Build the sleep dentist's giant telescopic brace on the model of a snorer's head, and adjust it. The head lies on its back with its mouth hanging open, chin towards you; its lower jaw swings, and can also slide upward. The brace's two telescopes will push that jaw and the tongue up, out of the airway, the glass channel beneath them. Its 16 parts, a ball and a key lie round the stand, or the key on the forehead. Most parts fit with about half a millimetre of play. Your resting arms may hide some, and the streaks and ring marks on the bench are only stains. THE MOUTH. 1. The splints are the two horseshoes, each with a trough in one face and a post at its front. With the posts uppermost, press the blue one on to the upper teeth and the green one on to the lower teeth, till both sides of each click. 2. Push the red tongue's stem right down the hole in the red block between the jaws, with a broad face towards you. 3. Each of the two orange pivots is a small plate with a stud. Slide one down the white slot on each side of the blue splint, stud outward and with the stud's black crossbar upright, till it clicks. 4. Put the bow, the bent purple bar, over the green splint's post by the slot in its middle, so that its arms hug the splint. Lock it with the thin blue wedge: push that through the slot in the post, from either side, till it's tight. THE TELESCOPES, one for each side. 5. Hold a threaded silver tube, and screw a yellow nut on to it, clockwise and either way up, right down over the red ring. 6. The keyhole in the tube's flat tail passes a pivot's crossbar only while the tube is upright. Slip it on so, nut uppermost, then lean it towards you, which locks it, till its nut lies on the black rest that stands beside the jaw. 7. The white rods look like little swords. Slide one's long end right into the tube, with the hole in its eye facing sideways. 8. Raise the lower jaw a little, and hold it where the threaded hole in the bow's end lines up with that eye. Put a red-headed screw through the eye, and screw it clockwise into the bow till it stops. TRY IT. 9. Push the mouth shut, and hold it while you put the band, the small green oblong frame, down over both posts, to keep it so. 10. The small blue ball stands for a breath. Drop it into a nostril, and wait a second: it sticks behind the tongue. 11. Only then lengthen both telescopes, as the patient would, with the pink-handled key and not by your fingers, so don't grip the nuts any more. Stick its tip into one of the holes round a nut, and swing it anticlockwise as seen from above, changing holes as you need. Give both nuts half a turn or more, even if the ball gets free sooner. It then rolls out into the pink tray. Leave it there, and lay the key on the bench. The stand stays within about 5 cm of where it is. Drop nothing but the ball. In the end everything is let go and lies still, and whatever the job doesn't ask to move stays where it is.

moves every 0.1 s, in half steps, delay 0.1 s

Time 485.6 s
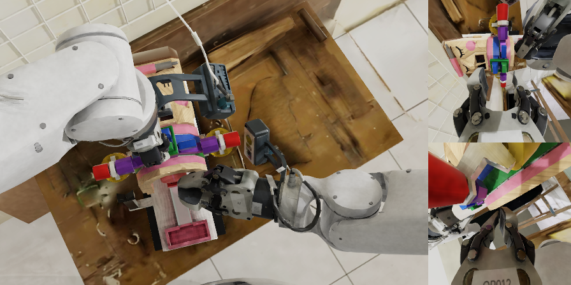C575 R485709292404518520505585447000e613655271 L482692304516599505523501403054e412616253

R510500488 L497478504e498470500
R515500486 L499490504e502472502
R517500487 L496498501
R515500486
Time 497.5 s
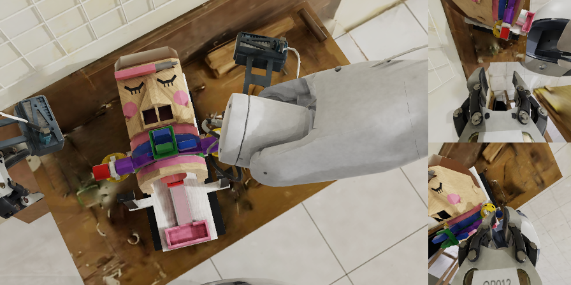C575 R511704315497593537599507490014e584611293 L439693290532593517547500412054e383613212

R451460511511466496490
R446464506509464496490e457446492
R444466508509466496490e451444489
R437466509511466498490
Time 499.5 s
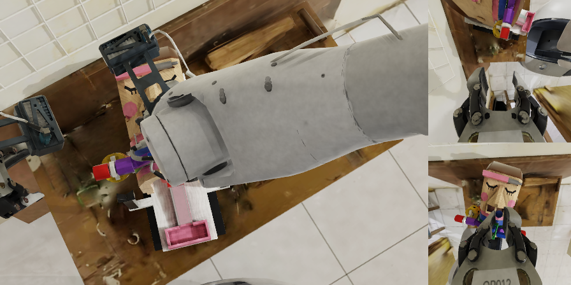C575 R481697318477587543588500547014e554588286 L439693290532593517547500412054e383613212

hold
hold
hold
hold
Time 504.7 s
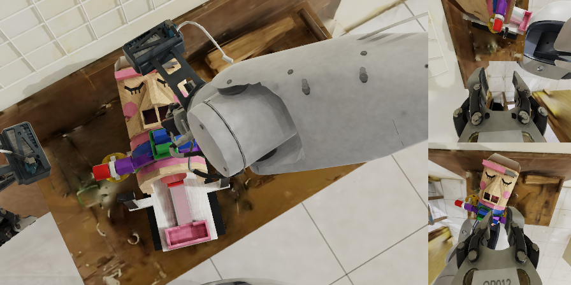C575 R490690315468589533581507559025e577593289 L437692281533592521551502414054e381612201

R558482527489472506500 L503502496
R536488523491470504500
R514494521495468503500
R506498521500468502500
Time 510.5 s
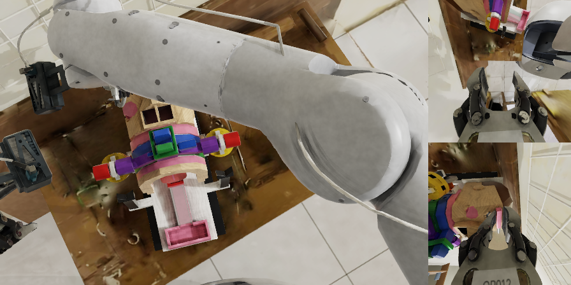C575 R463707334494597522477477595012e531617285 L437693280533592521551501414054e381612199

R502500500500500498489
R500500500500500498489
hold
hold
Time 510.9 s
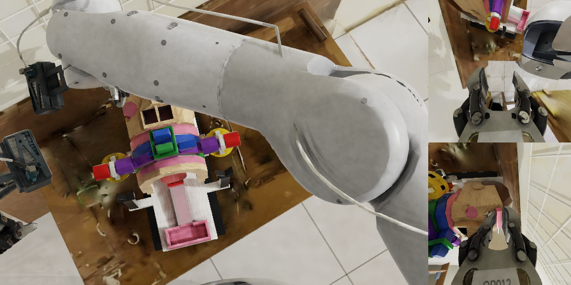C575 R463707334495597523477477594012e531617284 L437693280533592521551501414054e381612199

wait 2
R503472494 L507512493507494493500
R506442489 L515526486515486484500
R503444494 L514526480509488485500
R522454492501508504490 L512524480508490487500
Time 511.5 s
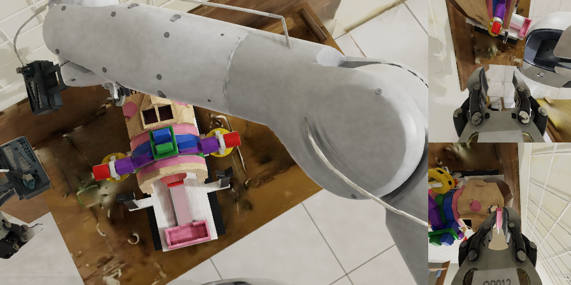C575 R464701332496597522476478595012e533612285 L439695279537588529556504417054e381613195

R543456486501514504490 L515522486513488486500
R547454488501512504490 L514528478510488488500
R552466483499516504490e566460516 L514528478510488488500
R562476481499522506490e572466515 L516528481511488484500
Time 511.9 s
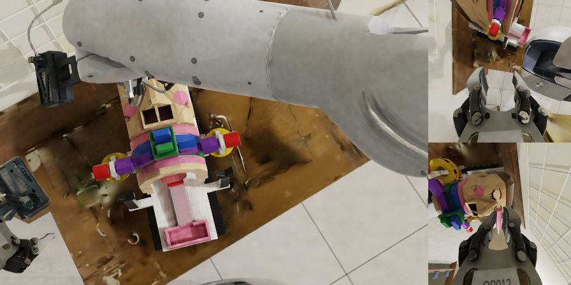C575 R472693330495597523485477596012e543603288 L441699277542581541563506423054e381613189

R559480480499522506490 L514526480511488486500
R557484480499526506490 L517530477513486484500
R554490482499528508490 L518532477515484483500
R539494487499520506490 L513530476506488487500
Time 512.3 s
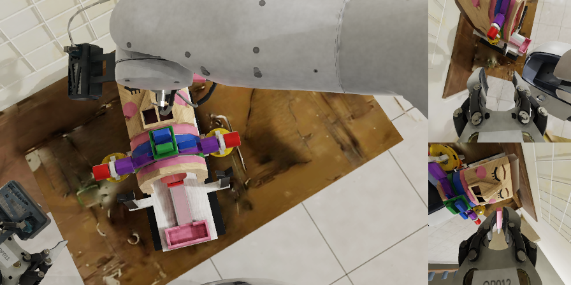C575 R486690326495597522507478597012e556597290 L445705274546569556572507431054e382614185

R531498487501520504490 L512526480506490489500
R528500489501522506490 L512522488512490488500
R528500489499520506490 L515526483508490487500
R521498494499514504490 L509522485504494491500
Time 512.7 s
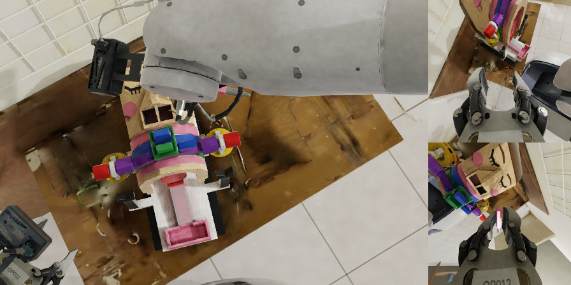C575 R491690324495597523519479596012e563595291 L446708271547562563577506437054e382616185

R515500495500512502490 L508516487505494493500
R515500497502514502490 L508514491507494493500
R513500496502512502490 L512516490505494493500
R513500494499512504490 L508516491503494494500
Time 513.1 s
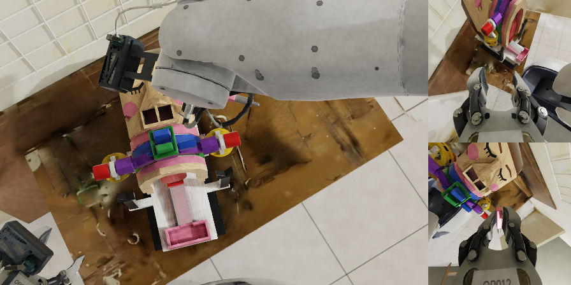C575 R494691323495597523528479594012e566595291 L448711270547556569581505441054e382618187

R513500496499512504490 L508514491503496492500
R513500496500512502490 L507514493505496493500
R509500498502508502490 L505512493503496496500
L505508495
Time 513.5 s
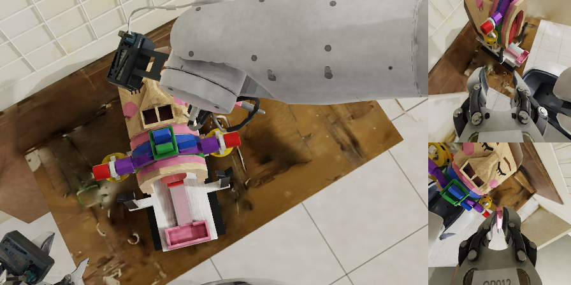C575 R497691322495597523536481591012e568595291 L449713268547551572583504444054e382620188

hold
hold
hold
hold
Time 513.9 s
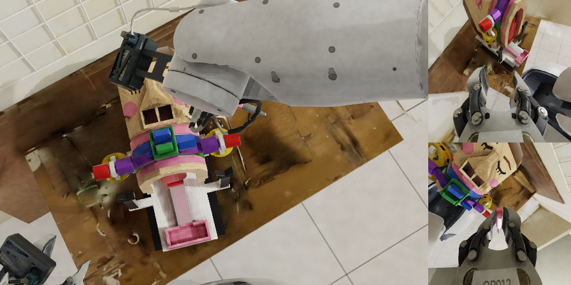C575 R497691322495597523536480591012e570595291 L449713268547551572583503444054e382622189

hold
R513504494499516504490 L508514491510492492500
R529508487499532508490 L515528484517484483500
R534512482497536508490 L515532476506490487500
R530512481497534508490 L507518485
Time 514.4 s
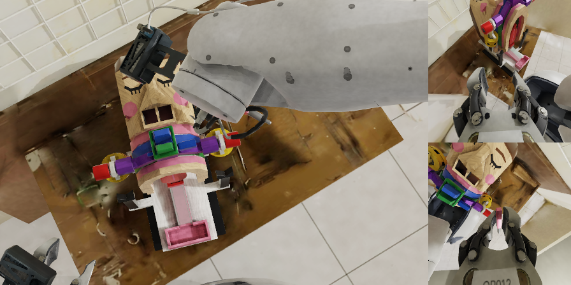C575 R501692321495597524551482584012e573595291 L451716267545542579587501450054e382626192

R528512481496534509490
R526514480496534509490
R524516480496536509490
R524516480496536509490
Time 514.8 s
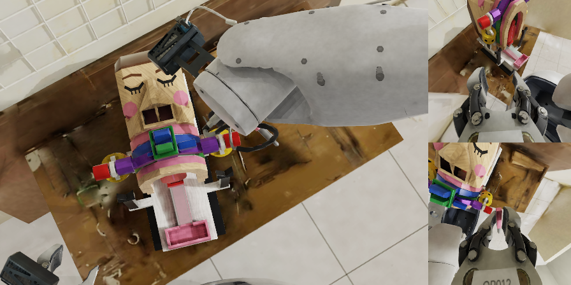C575 R507694318495597524572486568012e580599291 L451717266545542579587500451054e383627192

R522516482496534509490
R520516481496534509490e527518499
R518516481496536509490e523518498
R521516486499536508490
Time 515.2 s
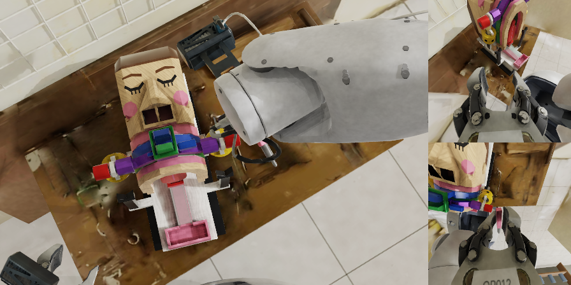C575 R512697315495597524588493547012e586603292 L451717266545542579587500451054e383627192

R519518485496534509490
R521518488497534508490
R522516492499536506490e497474493
R520514489501534506490e503486494
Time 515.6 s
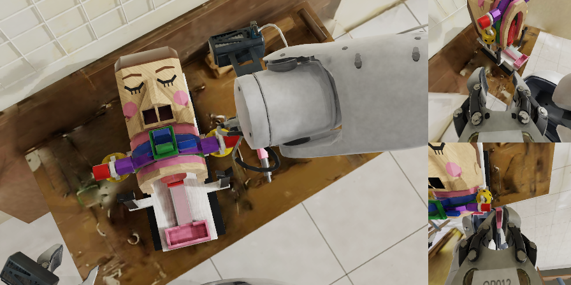C575 R516701312495597523598501519012e589603291 L451717266545542579587500451054e383627192

R518514489499534508490
R514516488498534510490
R513518486496536509490
R511518484496534509490e501490496
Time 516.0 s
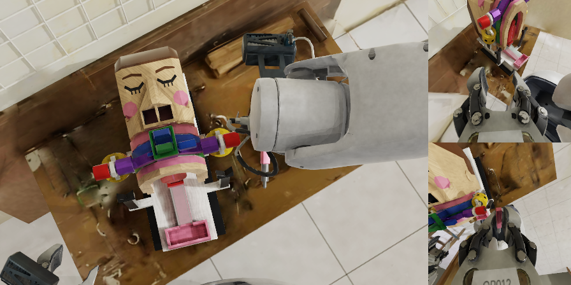C575 R521704310496597524600506493012e592603290 L451717266545542579587500451054e383627192

R509516485498534512490e491472496
R516514493501534508490
R516516493499536508490
R512516490498536510490e498494498
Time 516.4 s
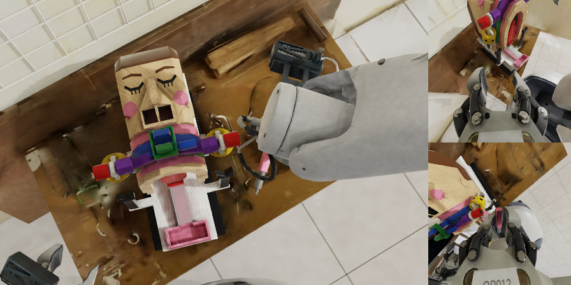C575 R523707308495597524595512471012e592602290 L451717266545542579587500451054e383627192

R510518488496536509490e500496500
R512516490499536508490
R510516492498536510490
R511518486496536509490
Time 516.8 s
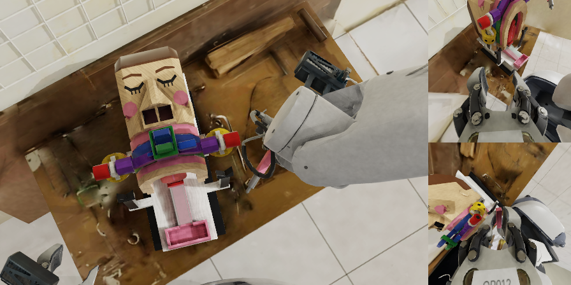C575 R525710307495597524583518447012e593602289 L451717266545542579587500451054e383627192

R510518488496536509490
R508516487498536510490
R508516489498536510490
R506516489496536511490
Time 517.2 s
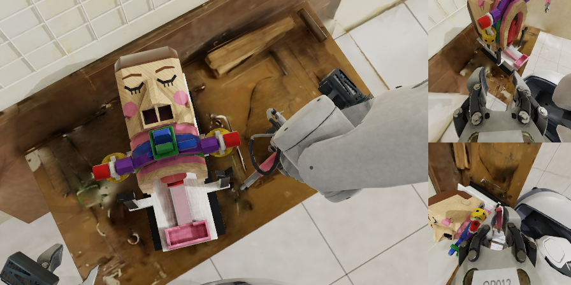C575 R527713304495597524565522427012e596606289 L451717266545542579587500451054e383627192

R506516489496538511490
R506516489498538510490
R504516489498536510490
R504516489498536510490
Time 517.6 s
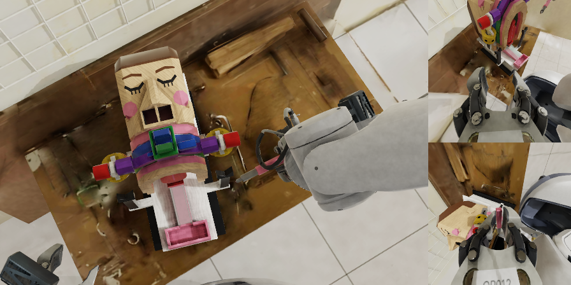C575 R529716303494597524542524412012e598610289 L451717266545542579587500451054e383627192

R506516489496536509490
R506514489496536509490
R506514491498536510490
R504516491498536512490
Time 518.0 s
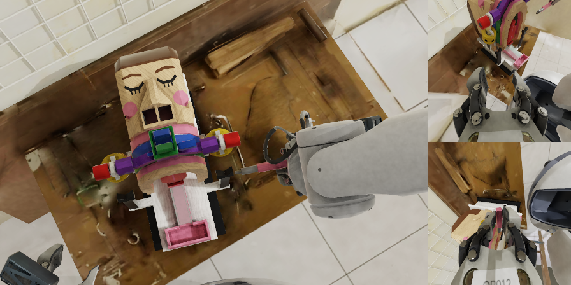C575 R530719301494597524516525405012e601615289 L451717266545542579587500451054e383627192

R504516489496536511490
R504514489496538509490
R504514491498538510490
R504516491498536510490
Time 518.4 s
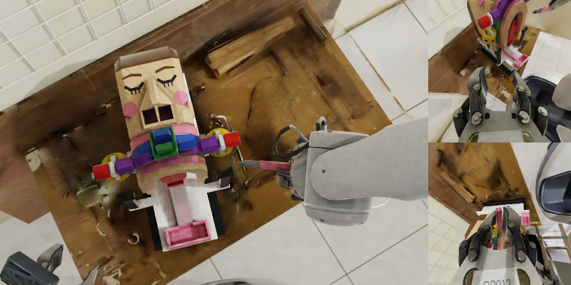C575 R532722299493597525485524404012e604621287 L451717266545542579587500451054e383627192

R504516489496536509490e521542488
R504516491496536511490e523546486
R495514495499524508490
R490512498499510504490
